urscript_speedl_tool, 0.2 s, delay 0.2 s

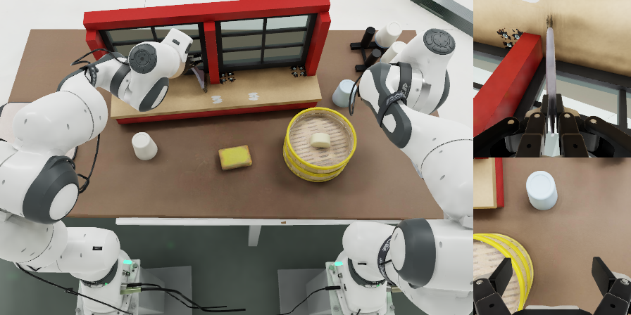R 418 929 635, -2 96 27, 100 0 7, 88. L -157 943 770, 20 79 59, -95 30 -9, 11. Camera 1135, -1 91 42, 100 1 0

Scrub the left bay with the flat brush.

speedl(in_tool([0.000, 0.000, 0.000, 0.00, 0.00, 0.00]), a=5) # right
rq_move(0) # right
speedl(in_tool([0.007, 0.128, -0.043, 0.00, 0.00, 0.00]), a=5) # left
rq_move(255) # left
